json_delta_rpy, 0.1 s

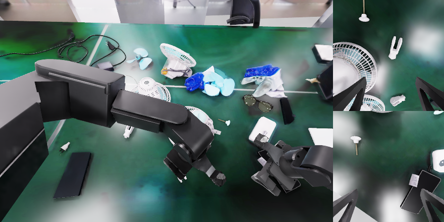R 303 -272 135, 15 15 -98, 70 -71 0, 99. L 319 -21 163, -1 2 -100, -71 71 2, 76. Base. Camera 215 28 633, 51 2 -86, 1 -100 -1

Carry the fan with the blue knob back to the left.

{"right": {"grip": 1.00}, "left": {"position": {"x": 20.4, "y": 0.2, "z": 14.0}, "rotation": {"roll": 0.3, "pitch": -2.0, "yaw": 2.1}, "grip": 0.83}}
